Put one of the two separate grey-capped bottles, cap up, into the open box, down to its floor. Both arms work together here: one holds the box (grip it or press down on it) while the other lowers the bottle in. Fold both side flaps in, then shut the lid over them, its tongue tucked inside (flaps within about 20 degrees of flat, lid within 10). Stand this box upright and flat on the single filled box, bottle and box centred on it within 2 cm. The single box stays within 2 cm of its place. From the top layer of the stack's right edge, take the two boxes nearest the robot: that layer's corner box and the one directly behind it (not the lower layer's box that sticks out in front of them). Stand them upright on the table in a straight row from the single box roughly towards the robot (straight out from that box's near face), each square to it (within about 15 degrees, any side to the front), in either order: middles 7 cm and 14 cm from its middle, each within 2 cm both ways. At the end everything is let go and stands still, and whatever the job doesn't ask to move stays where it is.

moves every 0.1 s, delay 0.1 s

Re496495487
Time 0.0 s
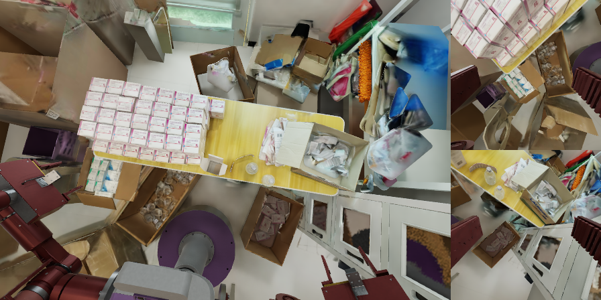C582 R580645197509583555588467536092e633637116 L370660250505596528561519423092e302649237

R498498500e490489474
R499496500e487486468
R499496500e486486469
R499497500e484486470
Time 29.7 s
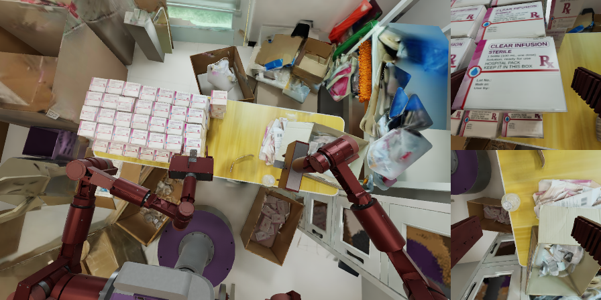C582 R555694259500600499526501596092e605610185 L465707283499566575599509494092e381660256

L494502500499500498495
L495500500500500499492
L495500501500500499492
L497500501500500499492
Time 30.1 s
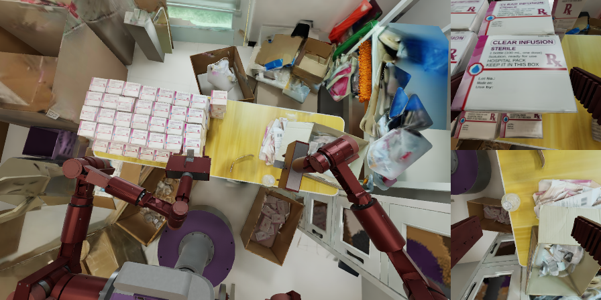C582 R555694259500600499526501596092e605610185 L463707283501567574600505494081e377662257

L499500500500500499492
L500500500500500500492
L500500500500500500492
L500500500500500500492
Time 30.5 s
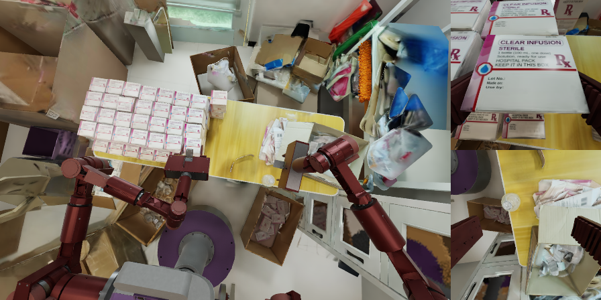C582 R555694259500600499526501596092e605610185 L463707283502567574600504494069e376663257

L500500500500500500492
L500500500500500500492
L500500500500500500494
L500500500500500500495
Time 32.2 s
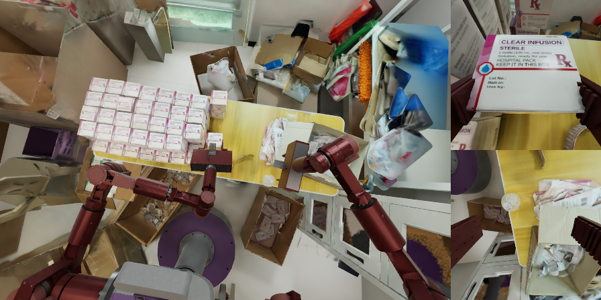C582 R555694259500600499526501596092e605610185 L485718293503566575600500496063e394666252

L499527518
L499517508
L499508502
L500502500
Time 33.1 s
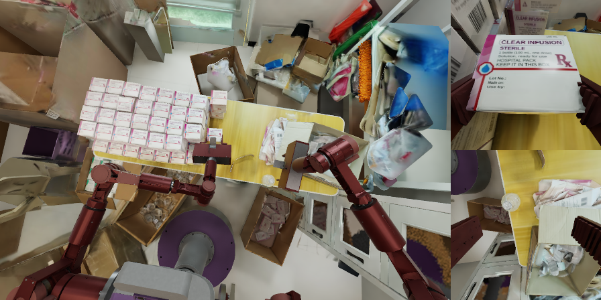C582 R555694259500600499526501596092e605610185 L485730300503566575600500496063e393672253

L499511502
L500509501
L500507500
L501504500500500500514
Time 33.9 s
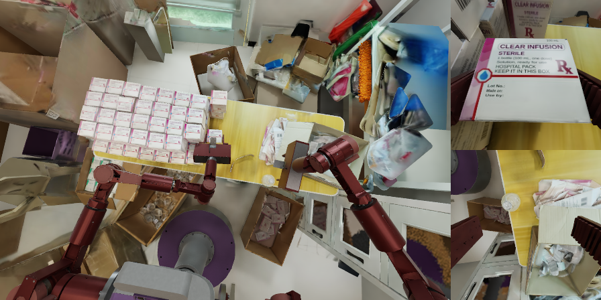C582 R555694259500600499526501596092e605610185 L485734300503566575600500497076e393674252

hold
L500493499
L500487497
L500470494
L500456492
L501443493
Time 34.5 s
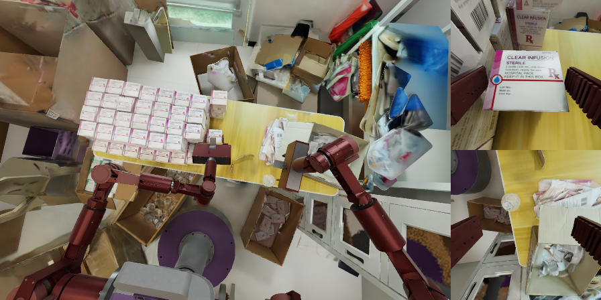C582 R555694259500600499526501596092e605610185 L484726299502566575600500497076e393670253

L502436493
L501438494
L500444494
L485463499500501503506
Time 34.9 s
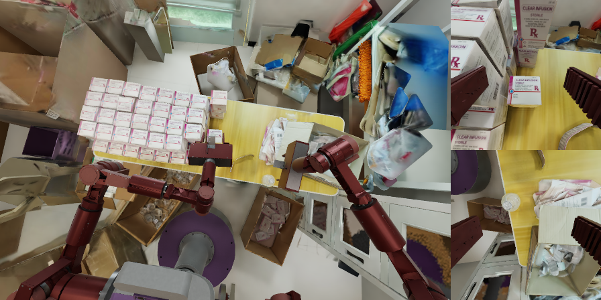C582 R555694259500600499526501596092e605610185 L485701296503566575600500496076e392659253

L472479503500501506506
L459494507500501508509
L454502508500501509507
L465503507499501507505e475494506
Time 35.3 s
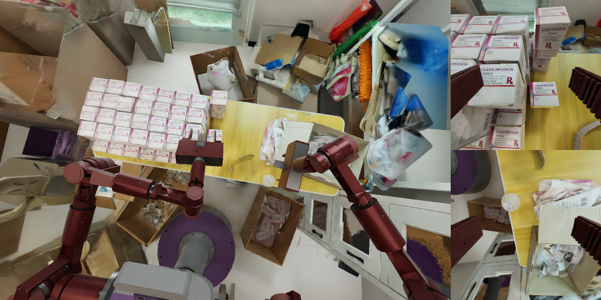C582 R555694259500600499526501596092e605610185 L473694297498566575599509494088e386653255

L478502505499501504500e484494503
L490499503
L497500501
hold
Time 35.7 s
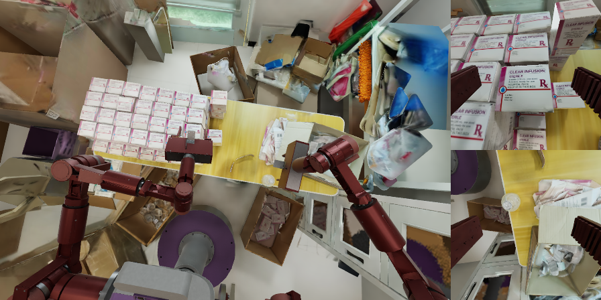C582 R555694259500600499526501596092e605610185 L464694299495566575599514494091e379652256

hold
L500505500500499504500
L500511499501499507500
L501516499501500509500
L501518499500500510500
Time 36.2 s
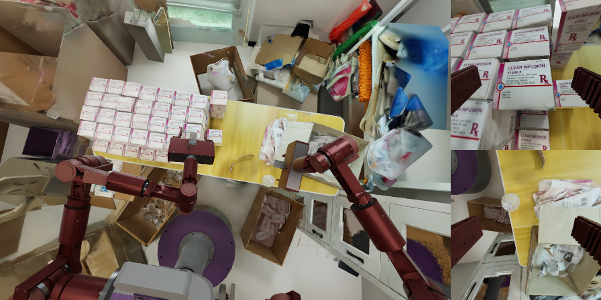C582 R555694259500600499526501596092e605610185 L464697298491565575598521494091e382652256

L502514499500500507500
L502510499
L503507499500500499500
L505506500
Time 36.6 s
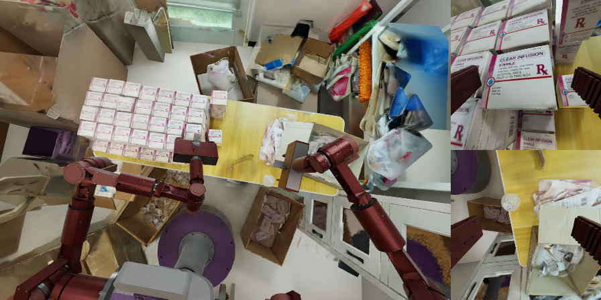C582 R555694259500600499526501596092e605610185 L465703298485564575596528494091e386653255

L505508500499500491500
L504510499499500483500
L501510500499500484500
L500508501499500488500
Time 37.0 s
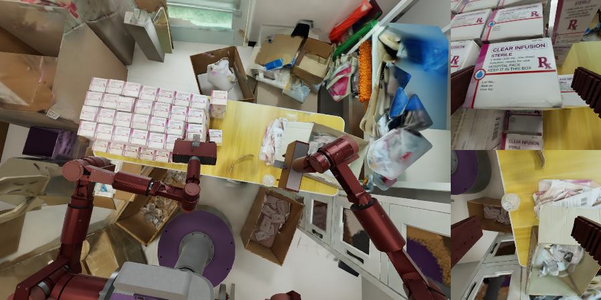C582 R555694259500600499526501596092e605610185 L467706298495566575599513494091e381657256

L498504500499500493495
L495501500499500497495
L494500501500500499492
L494500501500500499492
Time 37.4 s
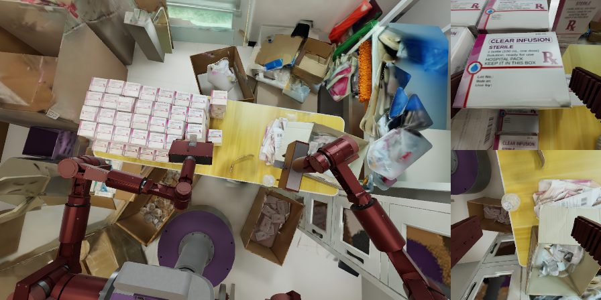C582 R555694259500600499526501596092e605610185 L466707298502567574600504494085e375660258

L497500500500500499492
L499500500500500500492
L500500500500500500492
L500500500500500500492
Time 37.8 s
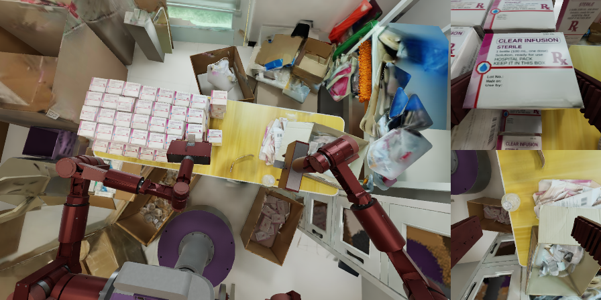C582 R555694259500600499526501596092e605610185 L465707298502567574600503494071e374660258

L500500500500500500492
L500500500500500500492
L500500500500500500493
L500500500500500500495
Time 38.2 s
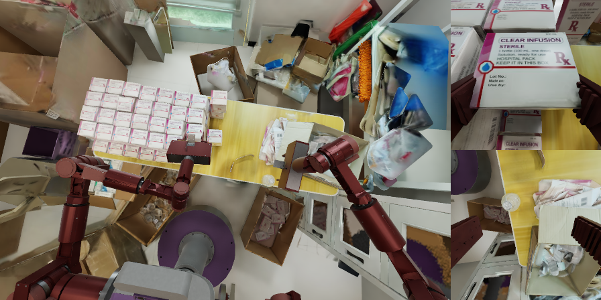C582 R555694259500600499526501596092e605610185 L464707298502567574600503494063e374660258

hold
L504494497
L508489494500500500506
L526489494500499499500
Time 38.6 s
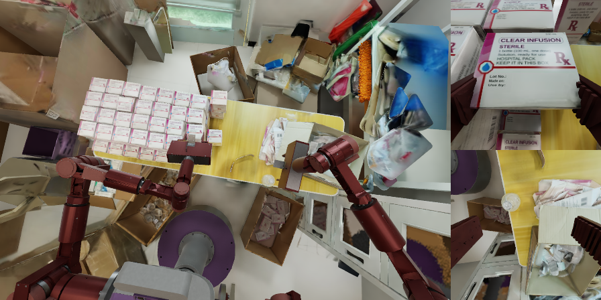C582 R555694259500600499526501596092e605610185 L465707297502567574600503494063e376660257

L542489496500498498500
L548491497500498497500
L548492499500498497500
L532496517
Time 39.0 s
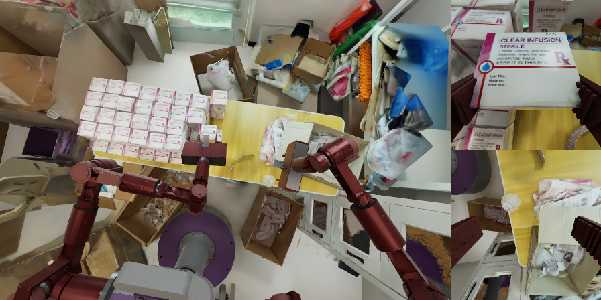C582 R555694259500600499526501596092e605610185 L482703296502567574600500497063e389657254

L515499534
L504501544
L502502546
L500506531
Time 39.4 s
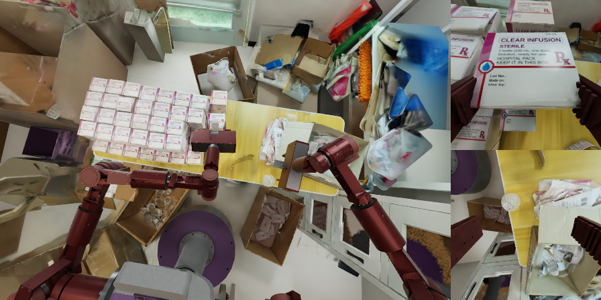C582 R555694259500600499526501596092e605610185 L488702311503567574600499497063e396657252

L500511515
L500508505
L500502502e499496500
Le500494500
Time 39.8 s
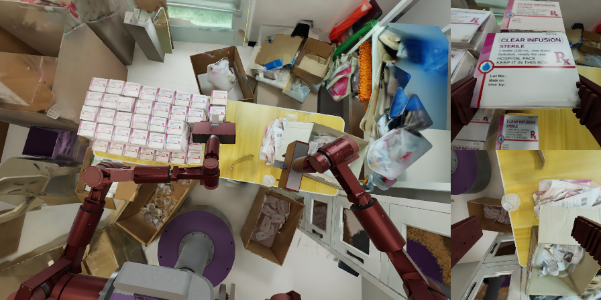C582 R555694259500600499526501596092e605610185 L488705317502567574600499498063e396659252

hold
hold
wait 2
L498507501
L497514503500501500500
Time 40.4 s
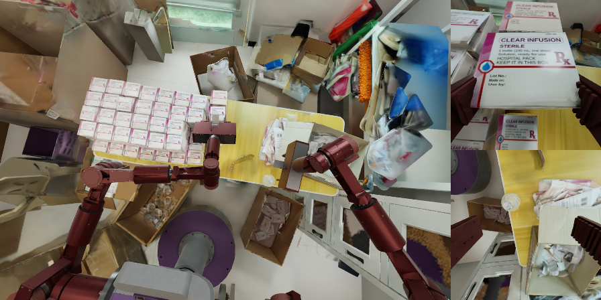C582 R555694259500600499526501596092e605610185 L488705317502567574600499497063e396658252

L498527502
L499539500
L500545499
L500545500
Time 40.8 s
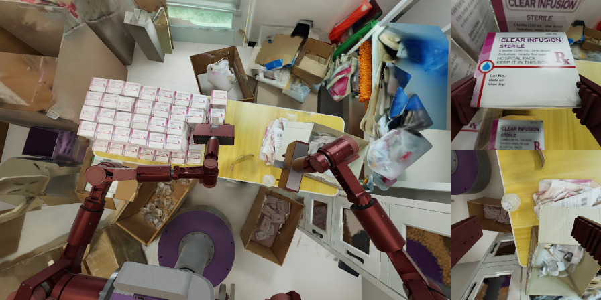C582 R555694259500600499526501596092e605610185 L488717318503567574600499497063e395663252

L500538500
L500531499
L499520500
L499511500
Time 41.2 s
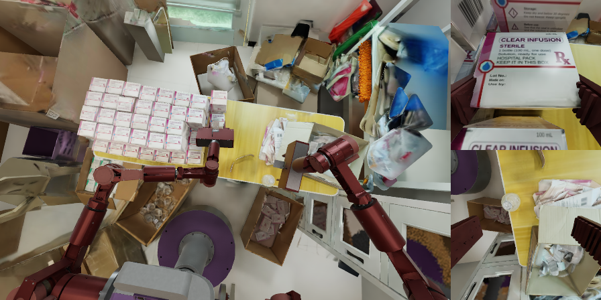C582 R555694259500600499526501596092e605610185 L488732317503567574600500496063e395671252

L501505500500500500514
L502503500500500500511
hold
hold
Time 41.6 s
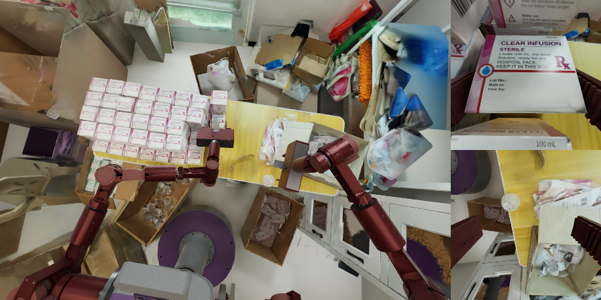C582 R555694259500600499526501596092e605610185 L488734318503567574600499496074e395672252

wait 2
L500494499
L500489497
L500476494
L500464492
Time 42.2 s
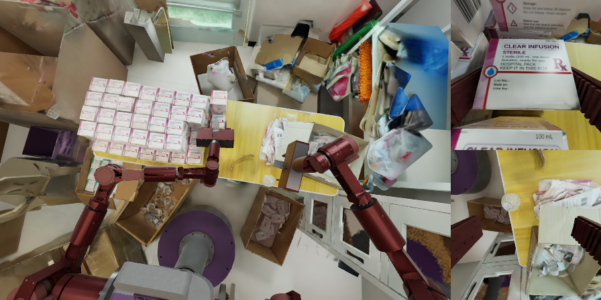C582 R555694259500600499526501596092e605610185 L488731317503567574600499497073e395670252

L502452490
L504445487
L504441487
L504441486
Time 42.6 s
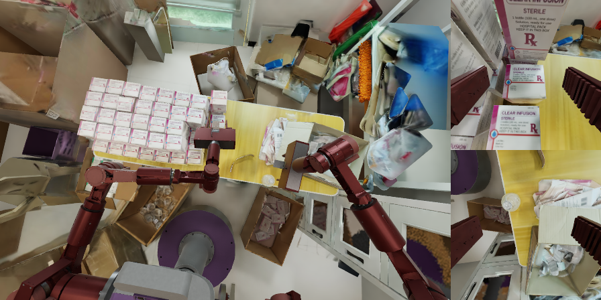C582 R555694259500600499526501596092e605610185 L489711312503567574600499497073e396660252

L504449488
L504457489
L502471493
L501482496
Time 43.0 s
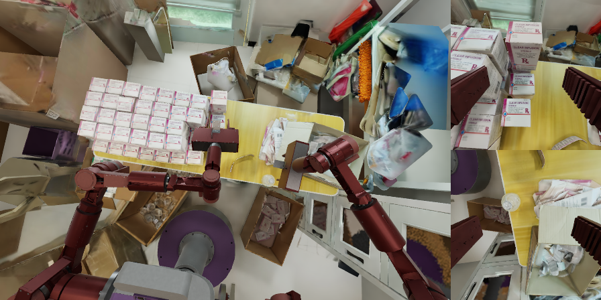C582 R555694259500600499526501596092e605610185 L490691307503567574600499496073e397650250

L501492498e500489498
L501497499e499492499
L500499500
hold
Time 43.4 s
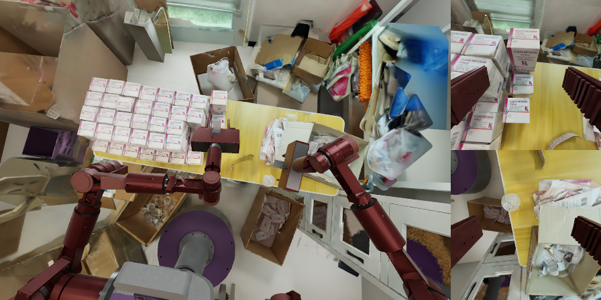C582 R555694259500600499526501596092e605610185 L491688306503567574600499496073e398646249

hold
hold
hold
hold
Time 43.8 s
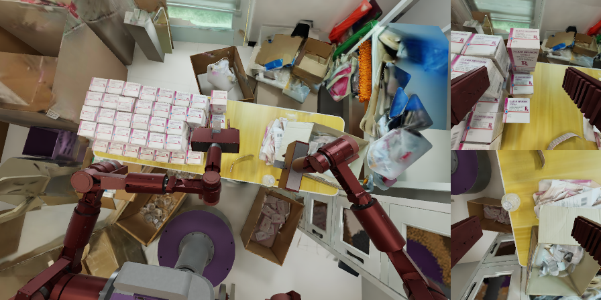C582 R555694259500600499526501596092e605610185 L491688306503567574600499496073e398646249

hold
hold
hold
hold
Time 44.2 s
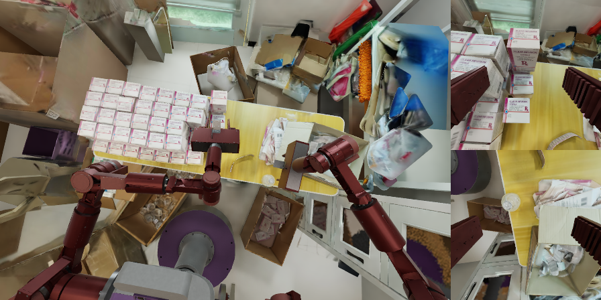C582 R555694259500600499526501596092e605610185 L491688306503567574600499496073e398646249

hold
hold
hold
hold
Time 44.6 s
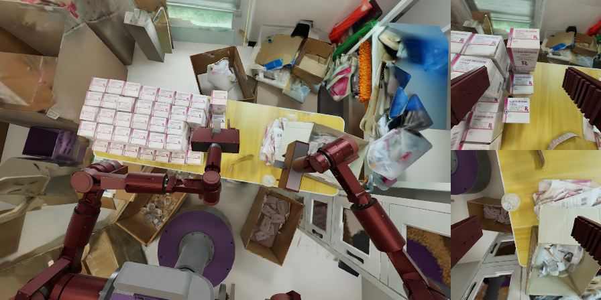C582 R555694259500600499526501596092e605610185 L491688306503567574600499496073e398646249

done
